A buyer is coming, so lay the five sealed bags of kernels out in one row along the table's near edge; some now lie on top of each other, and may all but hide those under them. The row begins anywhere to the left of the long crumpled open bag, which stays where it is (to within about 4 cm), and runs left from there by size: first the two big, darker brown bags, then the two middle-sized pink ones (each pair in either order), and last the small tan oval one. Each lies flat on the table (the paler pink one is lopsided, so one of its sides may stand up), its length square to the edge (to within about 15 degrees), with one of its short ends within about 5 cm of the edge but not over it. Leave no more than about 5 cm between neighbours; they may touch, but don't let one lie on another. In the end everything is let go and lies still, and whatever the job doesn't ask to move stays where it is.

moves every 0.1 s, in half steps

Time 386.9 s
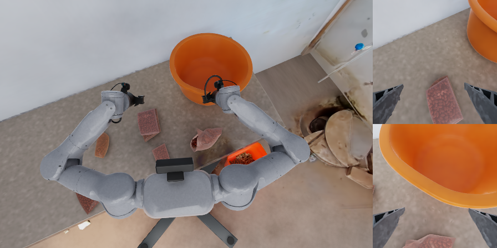C569 R528731373487585551597502522082e596701295 L429728369503583555600501492083e374697280

L489510492496514501500
L478518486489530502500
L451530477485540503500
L460518485491526504500
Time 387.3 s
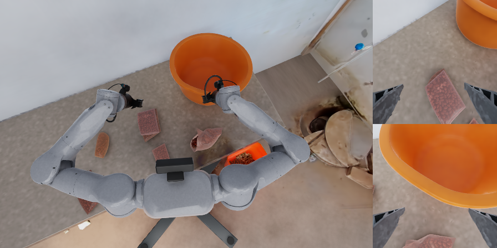C569 R528731373487585551597502522082e596701295 L428731367513586549596500473083e372690276

L448526474487540506500e488350453
L431536467482556509500e497366459
L418544457477570512500e503388470
L399554443472580519500e508404479
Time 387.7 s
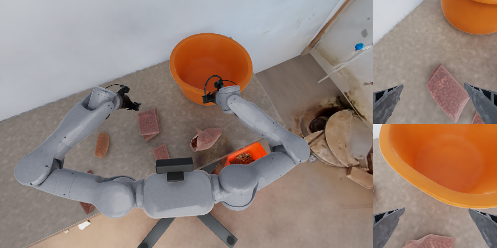C569 R528731373487585551597502522082e596701295 L426735366522587543588501452083e371675273

L391562429467590524500e515412495
L381572417464600532500e519420508
L371578405463606538500e523428518
L366580398463606544500e524438525
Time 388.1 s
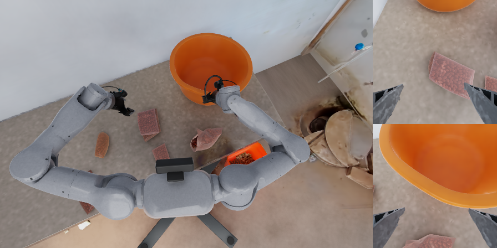C569 R528731373487585551597502522082e596701295 L418742361529592526559504419083e373666274

L368576401467602547500e524452527
L388562423476586542500e518470524
L431544457489564528500
L459538470498558520500
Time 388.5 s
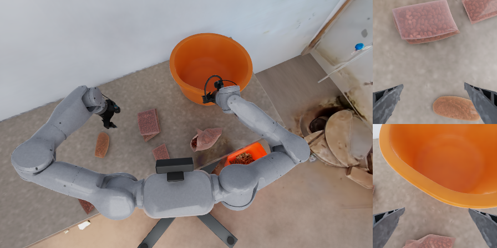C569 R528731373487585551597502522082e596701295 L399754349511599502503502400083e376661277

L457542466498558520500
L460540464501558516500
L459538468502558513500
L457540466501560506500
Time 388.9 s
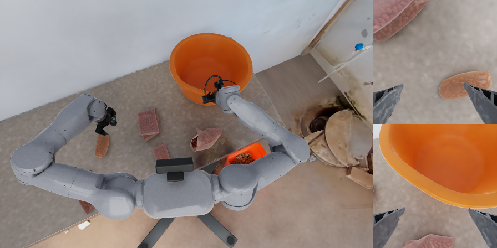C569 R528731373487585551597502522082e596701295 L390762342500600501460500408083e374662275

L457542466500560500500
L456542463498558498500
L456542463498558500500
L455542465500558500500
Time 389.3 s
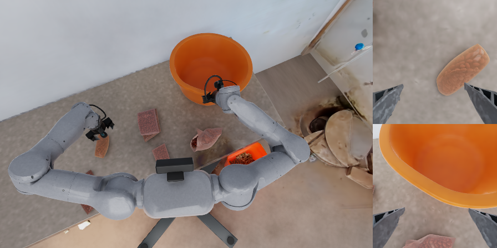C569 R528731373487585551597502522082e596701295 L381770336499600500423499436083e371668268

L456542463500560498500
L455542465498558498500
L457542466498558498500
L463538469500550498500
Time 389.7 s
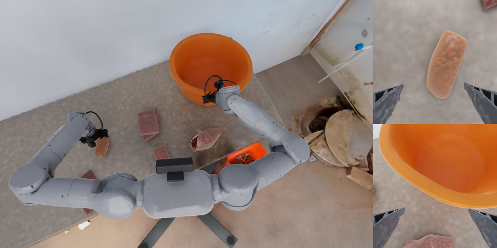C569 R528731373487585551597502522082e596701295 L371778329499600500403499476083e369675261

L470532472500538498500
L481522480498526498500e499502492
L486514487498518500500
L491504496500508502500
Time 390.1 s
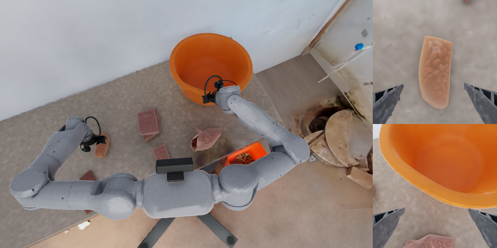C569 R528731373487585551597502522082e596701295 L368782326500600500400500494083e368678258

hold
hold
hold
hold
L502526500
